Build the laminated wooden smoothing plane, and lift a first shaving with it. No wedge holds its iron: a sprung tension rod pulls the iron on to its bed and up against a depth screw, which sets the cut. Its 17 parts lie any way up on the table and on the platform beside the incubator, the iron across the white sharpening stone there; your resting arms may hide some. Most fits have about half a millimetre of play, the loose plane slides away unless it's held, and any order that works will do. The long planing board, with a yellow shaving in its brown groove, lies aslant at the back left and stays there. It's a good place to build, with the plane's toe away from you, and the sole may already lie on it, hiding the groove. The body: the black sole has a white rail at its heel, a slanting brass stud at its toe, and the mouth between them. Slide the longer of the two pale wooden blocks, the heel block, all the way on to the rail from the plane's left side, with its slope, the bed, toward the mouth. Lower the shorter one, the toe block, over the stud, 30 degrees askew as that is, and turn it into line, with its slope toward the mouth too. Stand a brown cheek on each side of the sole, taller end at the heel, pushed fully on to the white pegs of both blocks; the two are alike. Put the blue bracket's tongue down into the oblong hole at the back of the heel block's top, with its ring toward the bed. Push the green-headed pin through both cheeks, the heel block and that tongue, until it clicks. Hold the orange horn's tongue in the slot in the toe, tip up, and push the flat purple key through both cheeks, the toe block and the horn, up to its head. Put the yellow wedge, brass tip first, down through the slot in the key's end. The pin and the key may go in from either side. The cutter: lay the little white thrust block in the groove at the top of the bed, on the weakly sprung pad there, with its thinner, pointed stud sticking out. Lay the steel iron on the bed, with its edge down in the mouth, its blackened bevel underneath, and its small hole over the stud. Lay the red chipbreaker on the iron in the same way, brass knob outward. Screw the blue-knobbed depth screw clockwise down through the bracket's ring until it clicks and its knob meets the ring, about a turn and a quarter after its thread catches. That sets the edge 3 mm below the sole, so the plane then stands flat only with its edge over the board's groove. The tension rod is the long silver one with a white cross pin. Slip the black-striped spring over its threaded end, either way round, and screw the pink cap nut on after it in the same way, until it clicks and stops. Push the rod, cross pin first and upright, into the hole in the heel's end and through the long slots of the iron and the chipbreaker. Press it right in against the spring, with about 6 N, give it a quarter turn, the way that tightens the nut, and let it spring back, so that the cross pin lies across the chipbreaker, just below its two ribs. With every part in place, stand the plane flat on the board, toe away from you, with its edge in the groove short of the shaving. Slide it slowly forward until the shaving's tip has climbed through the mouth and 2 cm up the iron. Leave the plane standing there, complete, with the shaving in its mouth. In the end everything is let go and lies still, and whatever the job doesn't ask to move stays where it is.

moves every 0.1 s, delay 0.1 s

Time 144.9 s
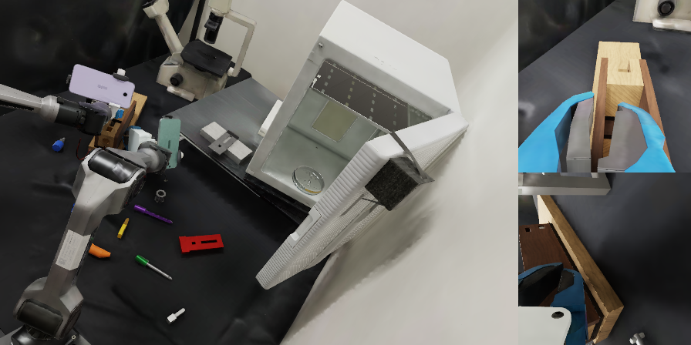C541 R465703468469558576522582446000 L448694485498549587600499503020

R504500500 L492488499499500503500
R504500500 L493479497500502502500
R505501500 L493472497500503501500
R505501501 L493477498
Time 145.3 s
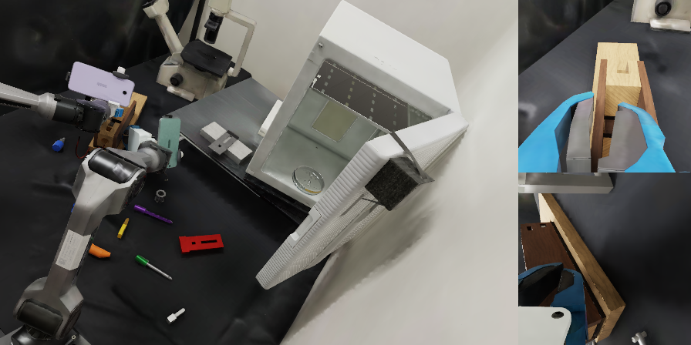C541 R464702468468557575522582447000 L449689484501549587600498500020

R511496496 L491481499500502502500
R518493491 L483486502500500503500
R518492490 L478493505499497504500
R518494491 L475500506499496506500
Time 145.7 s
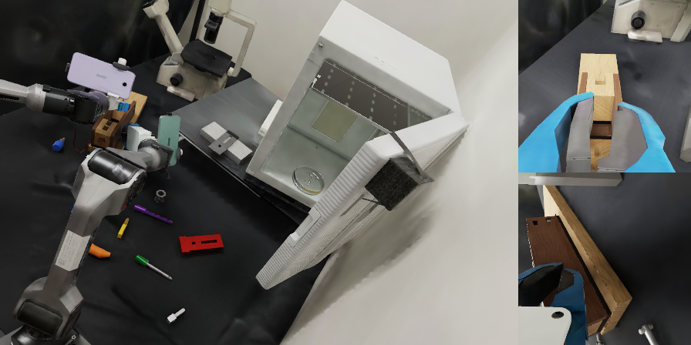C541 R463698466465556575522583449000 L454681482510547588599493492020

R520499493498503498500 L474507507498495507500
R522503493498503498500 L474508508498494507500
R523503493498504498500 L475508508499494506500
R523502495499505498500 L475507508499494506500
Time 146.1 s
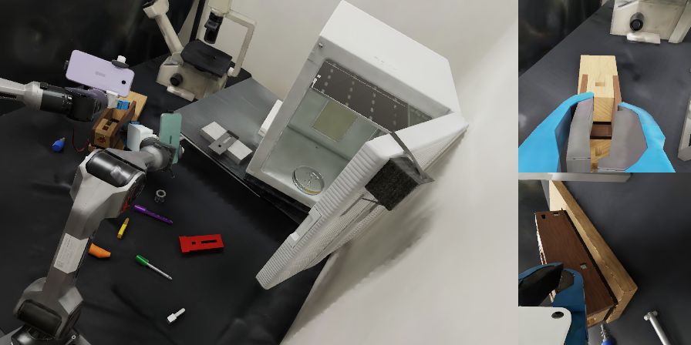C541 R463695464463556574522583449000 L454681481510547587599493492020

R522504497499505498500 L478506507499495505500
R521507498498505498500 L481506506499496505500
R520508499498505498500 L487505504499497503500
R520508500498505497500 L494503501
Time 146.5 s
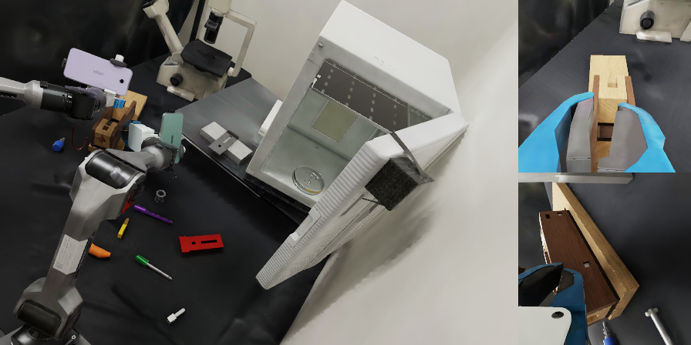C541 R464694463463556574523583449000 L448682483505548587600498496020

R520507500499505497500
R518506501499505498500
R515505501500504498500
R508503501
